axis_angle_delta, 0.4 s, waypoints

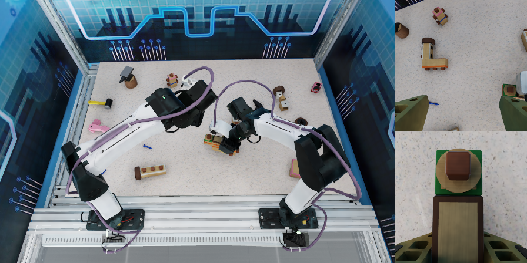R 271 -86 62, 6 45 -89, 95 -31 -9, 31. L 291 49 278, 66 3 -75, -20 -96 -21, 66. Camera -165 -2 933, 49 1 -87, -1 -100 -2

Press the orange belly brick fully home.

right position: 0.9 0.9 -0.9; rotation: 0.27 -0.95 0.12 6.0; gripper: 1.8
left position: -0.1 -1.7 0.6; rotation: -0.85 0.16 -0.50 5.0; gripper: 6.7
